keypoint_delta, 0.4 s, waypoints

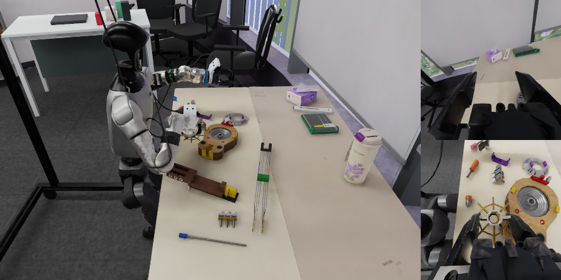R -74 683 986, 1 70 72, 100 -2 0, 48. L 95 591 1299, 97 14 22, 17 29 -94, 69. Camera 768, 0 59 81, 100 0 0

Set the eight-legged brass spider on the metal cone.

R558489545567503505531507472 L500500500499499504501501496
